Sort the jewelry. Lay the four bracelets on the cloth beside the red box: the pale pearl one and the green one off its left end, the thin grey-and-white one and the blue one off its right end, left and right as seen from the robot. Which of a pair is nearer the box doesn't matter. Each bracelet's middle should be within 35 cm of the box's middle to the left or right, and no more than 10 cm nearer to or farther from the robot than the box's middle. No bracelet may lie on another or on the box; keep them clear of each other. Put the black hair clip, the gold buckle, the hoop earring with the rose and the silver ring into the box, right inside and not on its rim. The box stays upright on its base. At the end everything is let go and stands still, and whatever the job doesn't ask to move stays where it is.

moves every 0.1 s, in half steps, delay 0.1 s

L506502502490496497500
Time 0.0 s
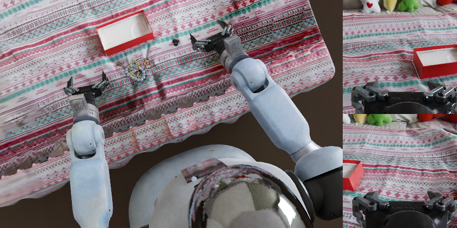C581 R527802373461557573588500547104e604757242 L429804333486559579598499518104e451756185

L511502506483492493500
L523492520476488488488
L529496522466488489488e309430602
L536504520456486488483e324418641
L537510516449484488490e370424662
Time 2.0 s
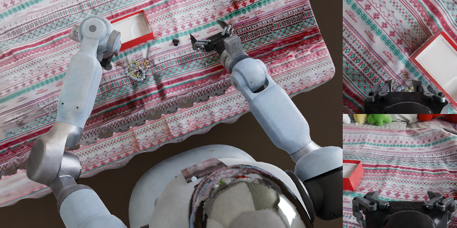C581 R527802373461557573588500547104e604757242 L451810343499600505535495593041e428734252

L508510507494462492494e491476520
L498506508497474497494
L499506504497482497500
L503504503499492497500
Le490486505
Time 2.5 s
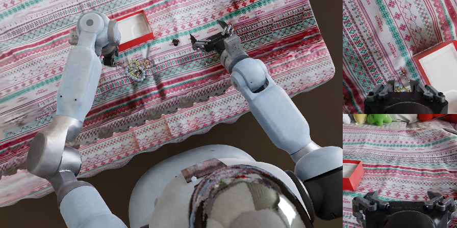C581 R527802373461557573588500547104e604757242 L452812344503600502511498599032e429732256

Le488486505
L491498501
hold
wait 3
L495522503499498502492
L493544502500500500492
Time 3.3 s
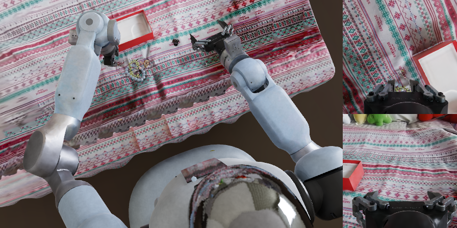C581 R527802373461557573588500547104e604757242 L452812345504600502510497599031e428730256

L494556498498500499494
L496556494e502494507
L499546496e499490510
L494536498
L498522499
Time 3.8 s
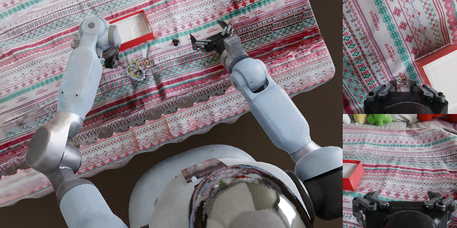C581 R527802373461557573588500547104e604757242 L451824345504600502510498599024e429730258

L504512499
L503506499500502500475
L503506497500502500475
L503504497500502500484e493492502
L503504497500502500484e493492502
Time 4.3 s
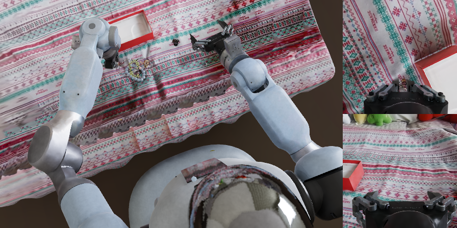C581 R527802373461557573588500547104e604757242 L451826346504600502510497599016e430730259

L501502496499502502484
L503502497
L503502497
L504502499
L504502499
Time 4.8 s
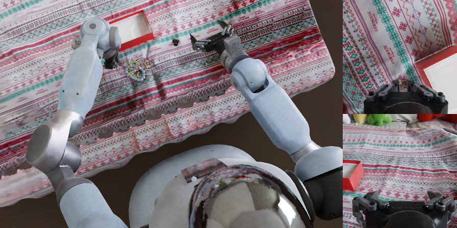C581 R527802373461557573588500547104e604757242 L451826345503600502511498599016e429729259

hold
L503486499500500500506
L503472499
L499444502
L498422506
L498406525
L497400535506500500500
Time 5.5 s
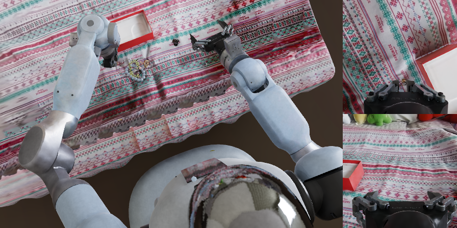C581 R527802373461557573588500547104e604757242 L451815344503600501510499599016e426726259

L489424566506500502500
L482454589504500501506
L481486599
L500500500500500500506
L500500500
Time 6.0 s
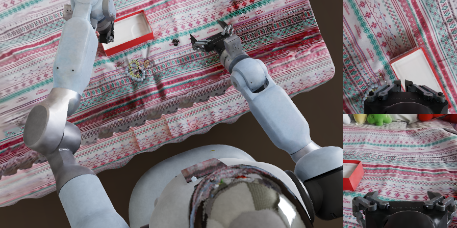C581 R527802373461557573588500547104e604757242 L450803360503600504511496599009e431718270

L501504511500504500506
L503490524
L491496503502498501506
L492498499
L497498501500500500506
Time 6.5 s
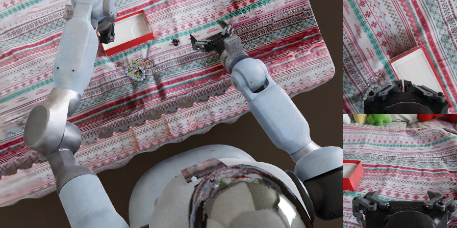C581 R527802373461557573588500547104e604757242 L450804360503600504512496599005e432719270

L499496502
L499496502500500500506
hold
L497498501500500500506
hold
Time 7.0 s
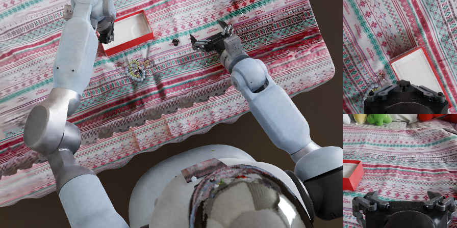C581 R527802373461557573588500547104e604757242 L450804360503600504512496599000e431719270

hold
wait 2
L502502488499510502514
L504502476501522503509
L508504461501534503506
L512506451501544504500
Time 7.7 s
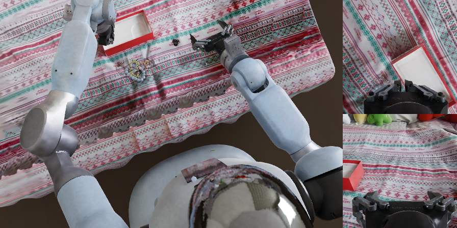C581 R527802373461557573588500547104e604757242 L450803357503600504522496597009e429719267

L515508446502548507500
L517508442503548505500e455494462
L516512444501548504500e458488468
L510514451502548507500
L512518462503546505500
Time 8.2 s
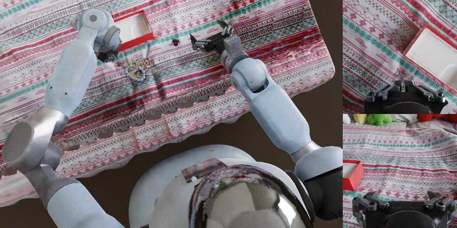C581 R527802373461557573588500547104e604757242 L452806345500600504556497583009e420719259

L512526464501546504500
L509530471501542504500
L507528477501538504500e483476501
L505524485501528503500e485468508
L498514493501520504500
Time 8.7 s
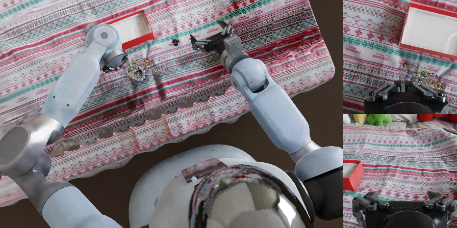C581 R527802373461557573588500547104e604757242 L454812337498600506585498553009e415717256

L499506497499510502500
L504502499
hold
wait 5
L501518503500498500500
L505538504500494500500
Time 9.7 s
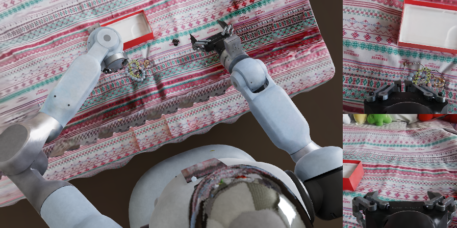C581 R527802373461557573588500547104e604757242 L454814337498600507588499548009e414715257

L504550499500492500500
L505552497500492500500e515508511
L501542498e511502512
L497532497
L494520500
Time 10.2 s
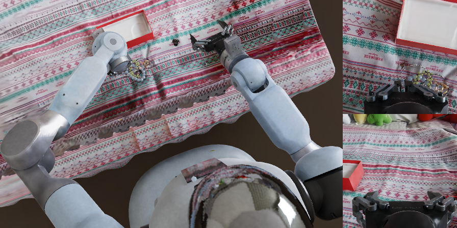C581 R527802373461557573588500547104e604757242 L455824338498600507586498552009e418717259

L497516495
L499514496
L500516494
L499514491e501494504
L497514489e501494504
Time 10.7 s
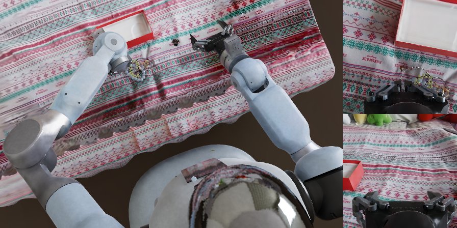C581 R527802373461557573588500547104e604757242 L455825339498600508585498552009e419717259

L497514489
L497512489
L497512489
L497512489
L497512489
L497512489
L497512489
L497512489
L497512489497500501491
L497512489497500501491
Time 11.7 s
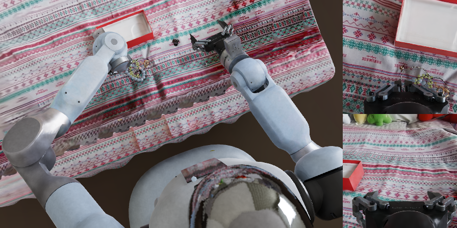C581 R527802373461557573588500547104e604757242 L455825339497600508585498552006e418716260

L499510489
L501510490e500490506
L501498490e494484506
L501486490
L500470494
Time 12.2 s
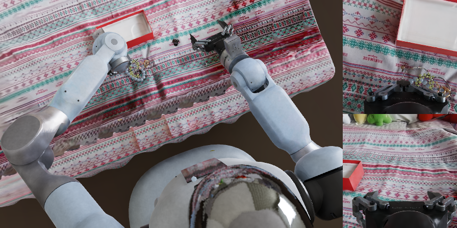C581 R527802373461557573588500547104e604757242 L455825338497600507585499552000e418714261

L499458502
L501460503
L501466503
L502482501
L501492503
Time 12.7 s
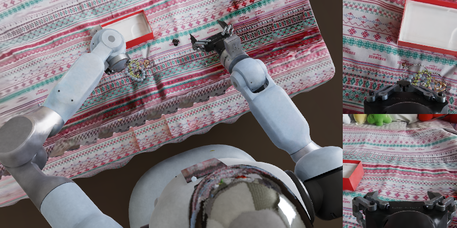C581 R527802373461557573588500547104e604757242 L455818337497600507586499552000e415711260

hold
hold
L501514504500508500514
L501530509500518500512
L498538506497514501512
L494538498497506501505
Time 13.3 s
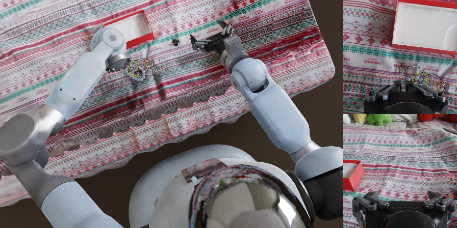C581 R527802373461557573588500547104e604757242 L455820339498600507589499545011e416711262

L496530499
L497526495
L499518496e503490509
L497516495e503486511
L492508499
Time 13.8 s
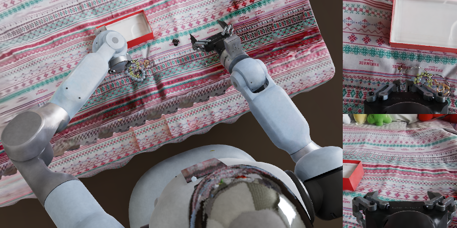C581 R527802373461557573588500547104e604757242 L456826339498600507590498543014e419712263

L492506498
L493506496
L493506496
L493506496
L493506496
L493506496
L493506496
L492508493
L492510491
L492510491499500502486
L492512491499500502486
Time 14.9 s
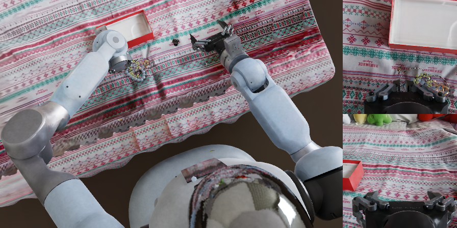C581 R527802373461557573588500547104e604757242 L455826340498600507590499543011e419711264

L496510492498500499492e499492504
L498508493e500492506
L498508493
L498508493
L498508493
